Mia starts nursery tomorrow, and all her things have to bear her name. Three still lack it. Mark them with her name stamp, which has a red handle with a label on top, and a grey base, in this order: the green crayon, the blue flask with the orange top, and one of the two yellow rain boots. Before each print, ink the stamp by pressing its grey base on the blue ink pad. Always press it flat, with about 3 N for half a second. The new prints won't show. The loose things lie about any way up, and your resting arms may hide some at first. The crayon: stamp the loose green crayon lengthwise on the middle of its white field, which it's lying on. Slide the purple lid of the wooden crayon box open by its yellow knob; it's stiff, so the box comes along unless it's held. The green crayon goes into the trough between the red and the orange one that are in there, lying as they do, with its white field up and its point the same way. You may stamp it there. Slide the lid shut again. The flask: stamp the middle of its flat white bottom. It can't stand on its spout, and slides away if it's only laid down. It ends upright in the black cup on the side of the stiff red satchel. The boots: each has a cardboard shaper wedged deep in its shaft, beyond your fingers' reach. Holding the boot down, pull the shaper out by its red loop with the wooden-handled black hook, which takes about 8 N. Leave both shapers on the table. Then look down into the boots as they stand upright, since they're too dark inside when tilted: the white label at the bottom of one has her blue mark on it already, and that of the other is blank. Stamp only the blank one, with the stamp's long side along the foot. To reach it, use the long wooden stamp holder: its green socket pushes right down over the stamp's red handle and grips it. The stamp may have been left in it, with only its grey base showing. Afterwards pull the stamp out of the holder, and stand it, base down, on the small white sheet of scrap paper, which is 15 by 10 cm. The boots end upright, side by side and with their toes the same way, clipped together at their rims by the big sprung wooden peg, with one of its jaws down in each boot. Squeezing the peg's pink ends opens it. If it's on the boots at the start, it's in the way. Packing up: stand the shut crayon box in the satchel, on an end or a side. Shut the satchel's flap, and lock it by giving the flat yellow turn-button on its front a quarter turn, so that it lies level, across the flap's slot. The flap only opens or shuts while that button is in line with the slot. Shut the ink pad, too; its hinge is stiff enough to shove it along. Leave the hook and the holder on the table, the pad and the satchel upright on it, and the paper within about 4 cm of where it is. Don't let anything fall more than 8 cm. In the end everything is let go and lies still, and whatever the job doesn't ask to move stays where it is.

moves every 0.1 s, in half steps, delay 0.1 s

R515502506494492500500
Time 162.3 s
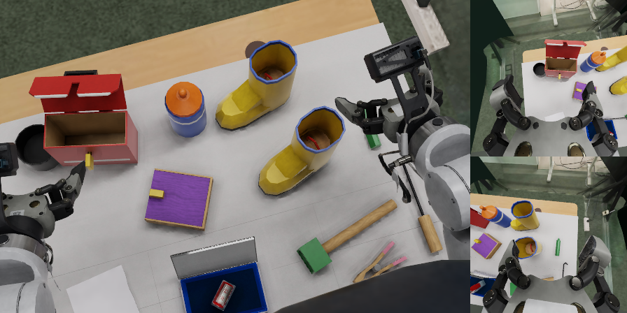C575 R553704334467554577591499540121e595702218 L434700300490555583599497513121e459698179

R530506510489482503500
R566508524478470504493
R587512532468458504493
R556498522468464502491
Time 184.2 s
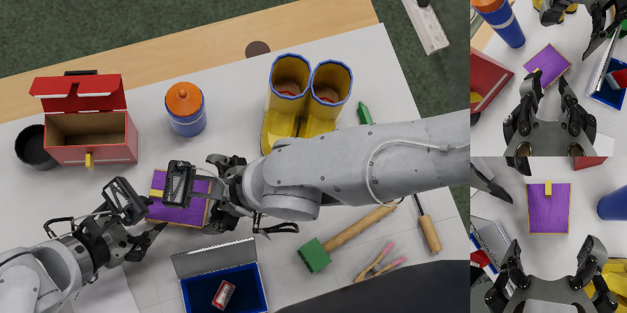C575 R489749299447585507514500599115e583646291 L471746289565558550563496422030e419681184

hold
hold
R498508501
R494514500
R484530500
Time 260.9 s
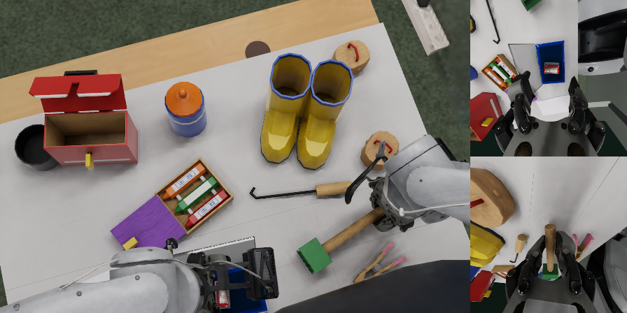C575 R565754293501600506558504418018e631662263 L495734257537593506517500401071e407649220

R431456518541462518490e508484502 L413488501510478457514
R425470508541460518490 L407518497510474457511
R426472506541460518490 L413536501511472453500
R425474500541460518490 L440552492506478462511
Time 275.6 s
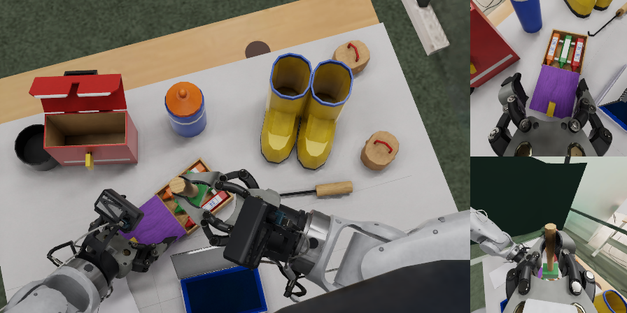C575 R482670294412489545547483587018e615665274 L467753290549556567582497443099e404662199

R489582570484548504490
R505606533484542512490
R514630508482534512490
R518626503485530510490e470604390
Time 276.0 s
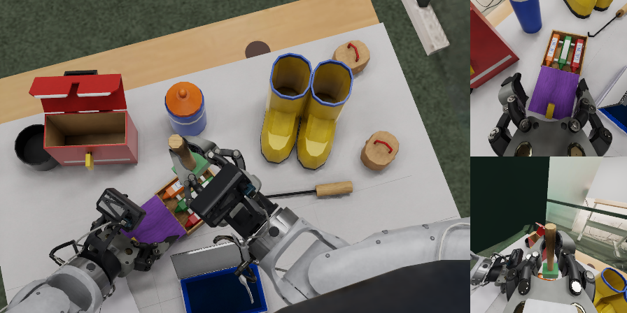C575 R483687305428491569570492571018e605679269 L467753290548556567582497443099e405662200

R511590499490518506490e483576404
R507564498491508504490
R502526501
R501512502
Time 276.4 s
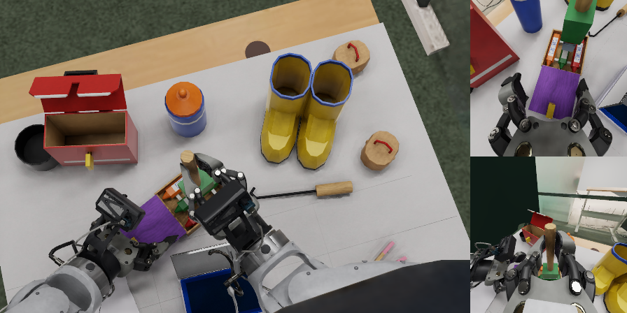C575 R485704304436493577577499564018e601692254 L467753290548556567582496444099e405662199

Re498512479
R499494502e499510481
R501496502
R499494502
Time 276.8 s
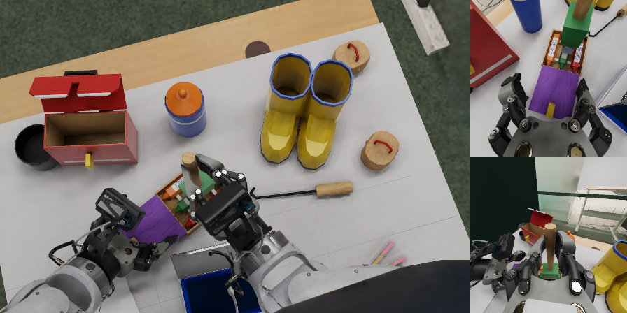C575 R485706304436494577577499564018e601693251 L467753290548556567583496444099e405662199

R499492502
R499492502
R499492502
R499492502
R499492502
R498494499
R498494499
R500496500
hold
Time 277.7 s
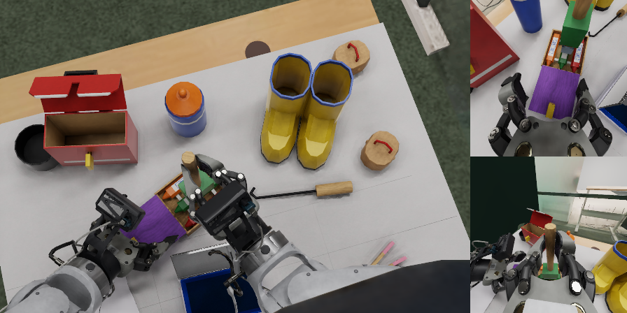C575 R485705304436493577577499564018e601693251 L467753290548556567583496444099e405662199

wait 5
R498504499502500499490
R499510498
R499514498
R499516496e498514470
R499518498e498516464
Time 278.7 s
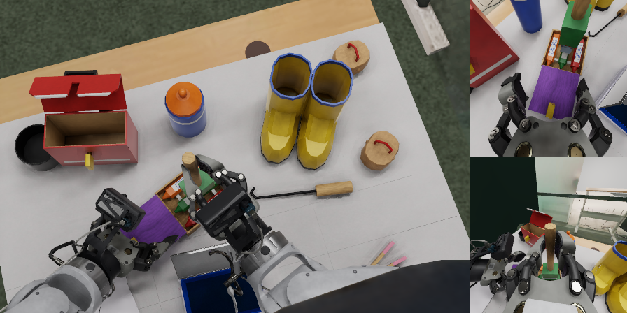C575 R485706304436492577577498564018e601694250 L467753290548556567583496444099e405662199

R502518501
R502512501
R500508500
R500510500e496510476
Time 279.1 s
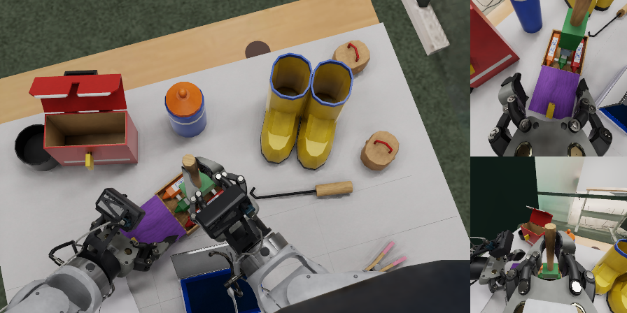C575 R485708304436492577577498564018e601696246 L467753290548556567583496444099e405662199

R498512499e495512472
R500512500
R501508498
hold
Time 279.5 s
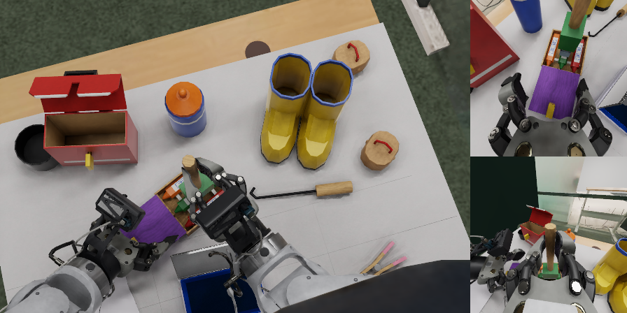C575 R485709304436492577577498564018e600697243 L467753290548556567583496444099e404662199

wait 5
R500496500 L500480508494500498500
R500488500 L498460514488502497500
R503454503 L497412532481504493500
R505422505499502502490e513496499 L497384543474504491500
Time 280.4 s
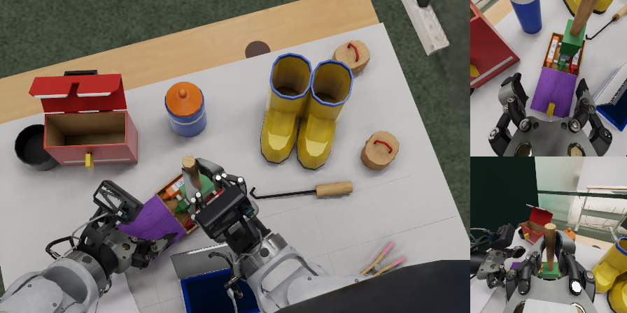C575 R485708304436494577577499564018e601697243 L467748291550561562582490444099e403659200

R548430530478508504490e537492485 L495362555474504491500
R591462552452514508490 L496362553472504490500
R619478566444518507490 L496362551472504490500e497470532
R620480569445520505490 L496362553474504491500e505478543
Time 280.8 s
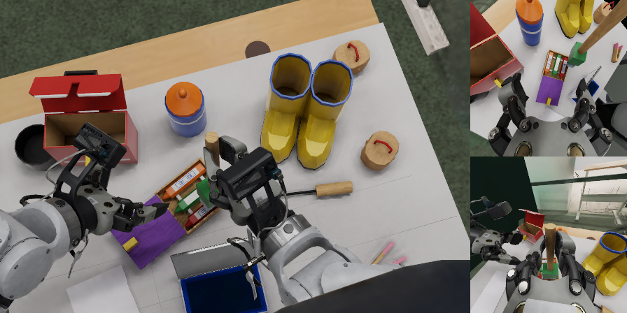C575 R496700311441512580581515557018e609694241 L467724298556570544579470446099e400650205

R622484548451510505490e568472471 L506370562475498493496
R624486530459500507490e581464454 L514376568473492499500
R593504470491476510490 L550424580487474515495
R560512419524454511490 L576470592500460531500
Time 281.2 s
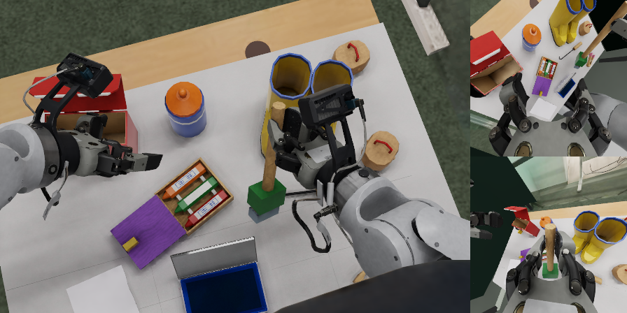C575 R520697317437530572577536552018e626684235 L468700313551579535585461464095e406646220

R535542381529444506490 L600522573506464539494e577520604
R526544383534446505490 L599544571509466542495e601528609
R520544383538446506490 L565582557499488535500
R518542383537446508490e523464492 L527606551488510530500
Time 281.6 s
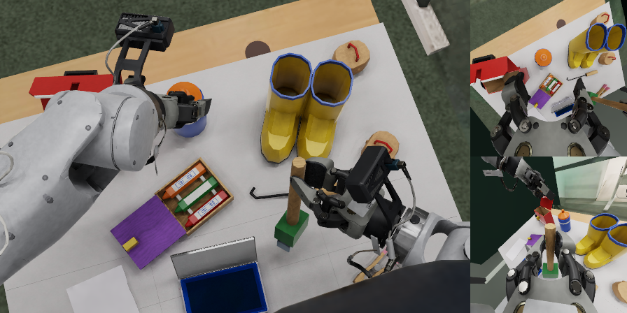C575 R522701296414511549550525583018e642671227 L484706326522586546597485483090e418648236

R497534383535448508490e501500490 L478604544485514525500
R478526386533450509490 L473586530485520517500
R434504407522464510490 L472558519489516509500
R405488432514478508490 L480536513492508506500
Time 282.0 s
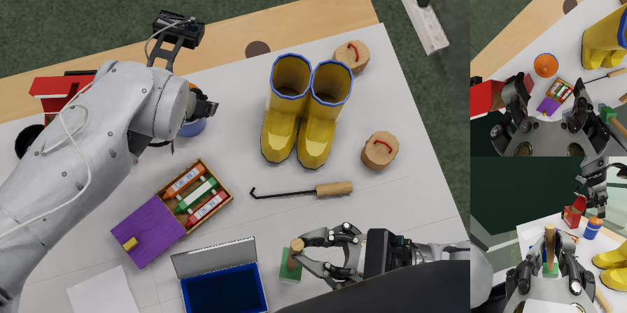C575 R518708270401497513513502599018e640672225 L481726333514593534596496471089e432650246

R383468445508484508490 L492516508
R377462451504488507490 L499506504
R413482470502494507490
R454504485502498507490
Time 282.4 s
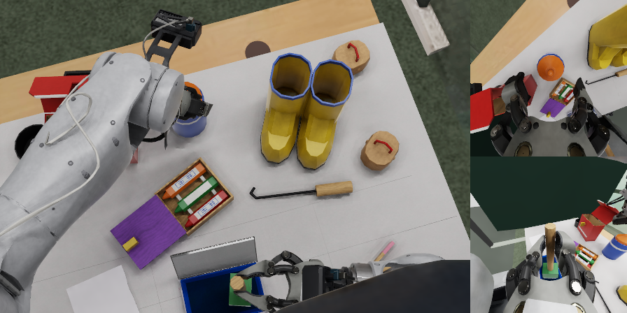C575 R498705260400495504504499600018e631683224 L480728334513594532595497470089e434650247

R485522500
R493514502
R497504503
hold
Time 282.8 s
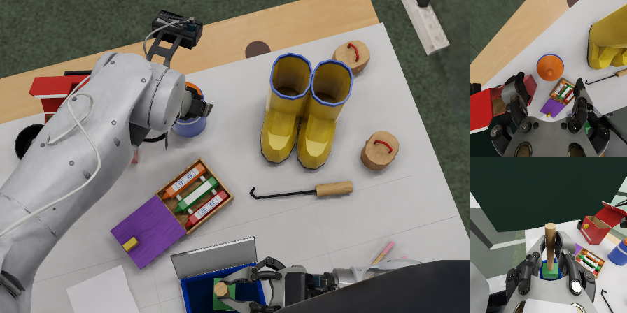C575 R495708259400493504504499600018e627687224 L481728333513594532595497470089e434650247

hold
R500496500
R500496500
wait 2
R500504500
R500510500498502501490
R499510502
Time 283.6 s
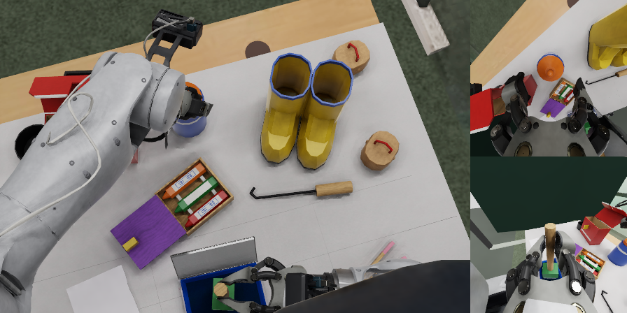C575 R495708259400493504504499600018e627688224 L481728334513594532595497469089e435650247

R500508500
R500508500
R500510500
R500508500
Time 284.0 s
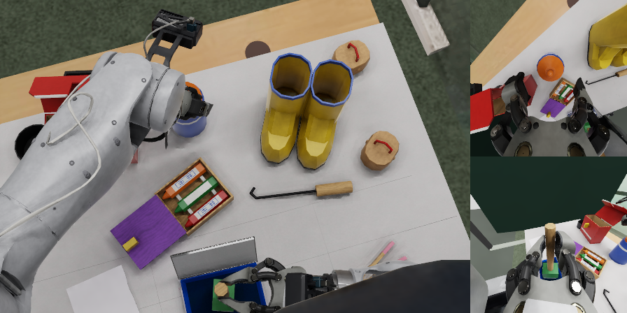C575 R495710259400492505505500600018e626688223 L481728334513594532595497469089e435650247

R499506502
R499506502
hold
hold
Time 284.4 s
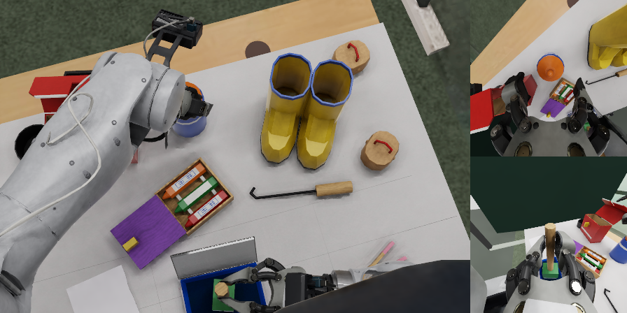C575 R495711259400492505505500600018e626688223 L481728334513594532595497469089e435650247

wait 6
R500494500 L501508502
R500486500 L502518507
R500462500 L503538511
R500442500 L505552514
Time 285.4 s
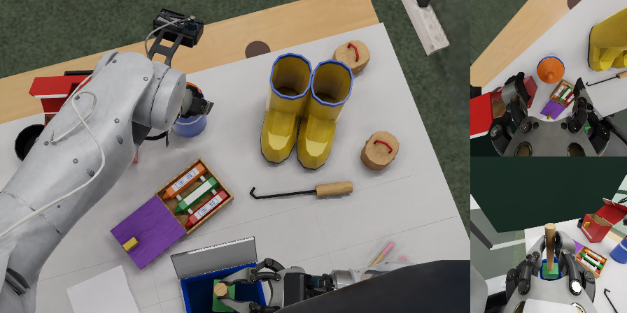C575 R495710259400493505505500600018e626688223 L481730335513594533595497469089e437651248

R502446501 L505552512
R502464501 L506546510
R501482502 L503532505
R499490502 L502520501
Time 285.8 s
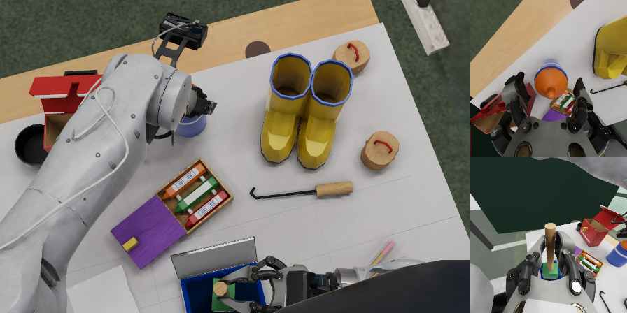C575 R495702259400493505505500600018e628686224 L482739338513594532595497469089e443654250

R499494502 L500510500500500500460
R500494500 L500506500500500500460
R500494500 L499504498500500500460
R500494500 L499504498498500499460
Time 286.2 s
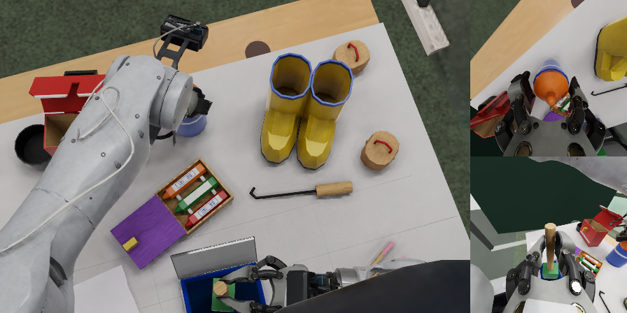C575 R495702259400493505505500600018e628686224 L482740338513594533595497469071e445655250

R499494502 L499504498498500499460
R499494502 L499504498500500500460
R500494500 L499504496
R500494500 L499504496
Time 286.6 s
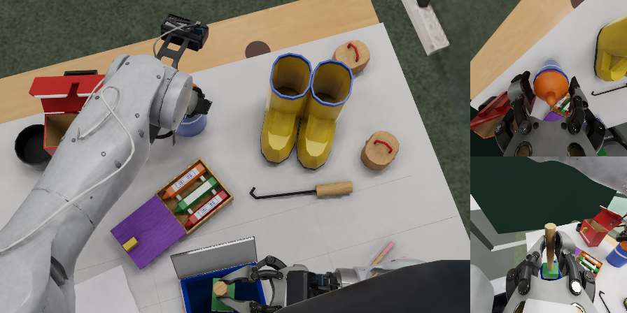C575 R495702259400493505505500600018e628686224 L482740339513594533595497469071e445655250

R499496502 L499504496
L499504496
L499504496
L499504496
L499504496
L499504498
L499504498
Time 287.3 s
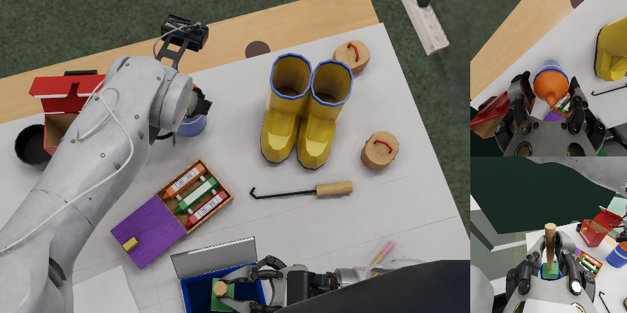C575 R495701259400492505505500600018e628686224 L482740338513593533595498469071e444655250

L499502498
hold
L499494498
L499484498
L500458500
L500434506
L502424509
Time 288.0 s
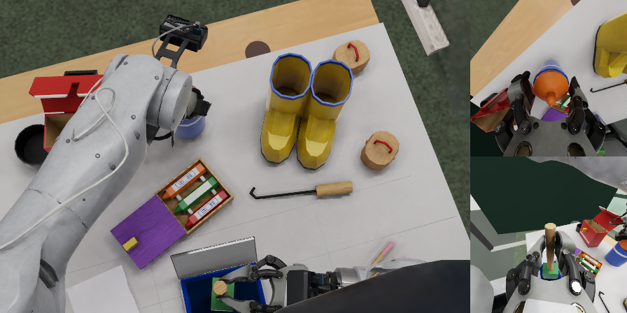C575 R495701259400492505505500600018e628686224 L482736337513594532595498469071e442653249

L502426509
L502446507
L502462507
L501480504
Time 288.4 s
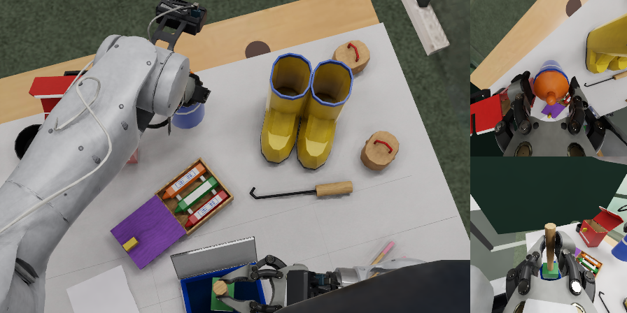C575 R495701259400492505505500600018e628686224 L482725338513594532595498469071e439649250

L501488504
L501492502
L501494502
L501494504
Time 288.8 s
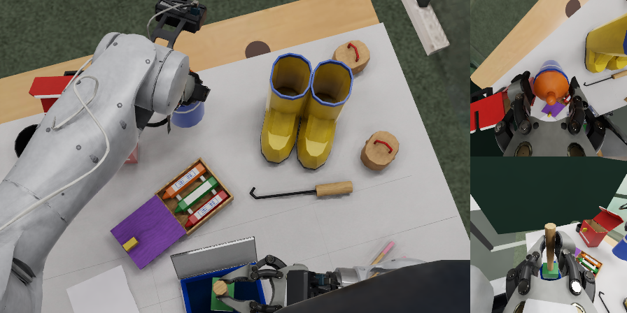C575 R495701259400492505505500600018e628686224 L482724338513594532595498469071e438648250

L501494504
L501494504
L501494502
L501494502
L501494502
L501494502
L501494502
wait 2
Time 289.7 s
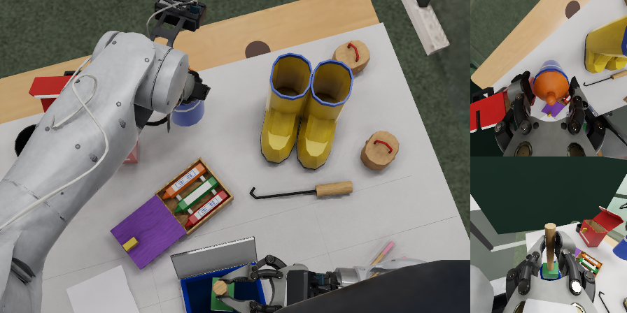C575 R495701259400492505505500600018e628686224 L482724338513594533595497469071e437648249

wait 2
L499490487507498491490
L501480475516498481490
L496462447528496466490
L498448425540496453490
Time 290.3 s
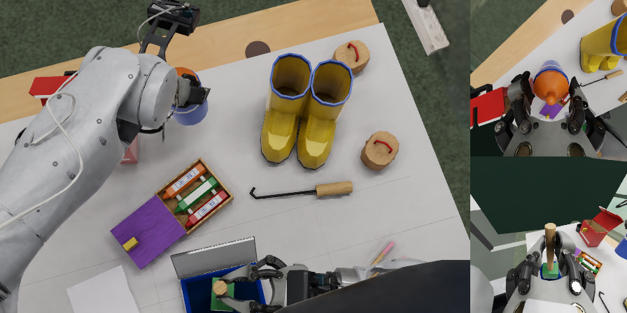C575 R495701259400492505505500600018e628686224 L482719335522589541595491470071e429650243

R510494517493502504490 L495442412544494448490
R519486536485506508490 L496446408544494448490
R537478575470510517490 L496444408543494450490
R549470601457514521490 L495446407541494449490e458524353
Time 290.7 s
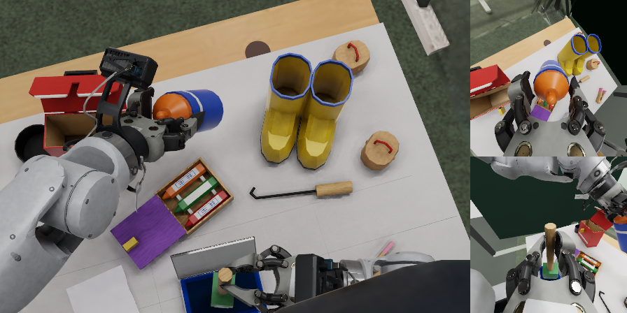C575 R497698265401487508507509599018e629686224 L482706320547557567588468466071e407656216

R557472617454516523490 L496448410541494449490e474516368
R557470615454514523490 L493450411541494449490
R557476617454516523490 L493450411541494449490
R557476617454516523490e499500512 L493450411541494449490
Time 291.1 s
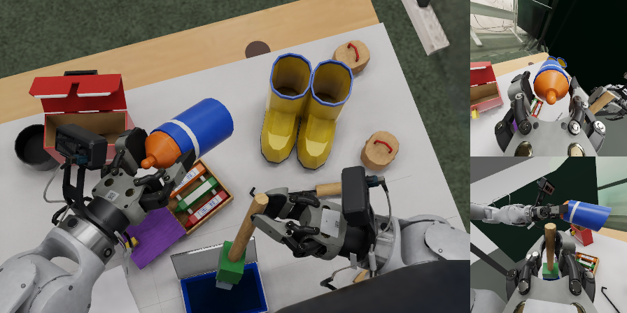C575 R508692288406476525512545589018e630684227 L481692304558512581574450455071e401659192

R557478615454516525490 L497460422535496458490
R557476617453516526490 L498470433527496464490
R555480617454514525490 L498482456519496476490
R556482619454516523490 L502494471511498484490
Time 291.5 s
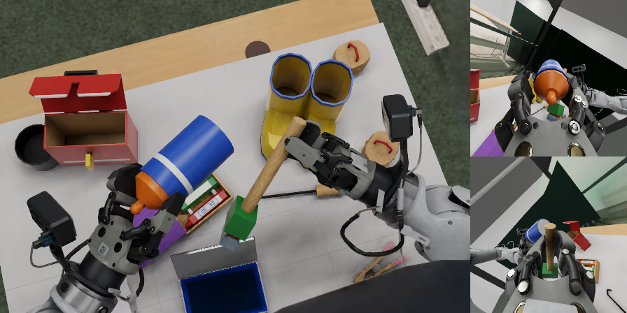C575 R520688311416471545509575565018e630684230 L480682290553475581560443443070e402660183

R558484620452516524490 L501498488504500493490
R559486618452516524490 L501502496
R558488620454516525490e483508522
R559488618454516525490e477514523 Le504508493
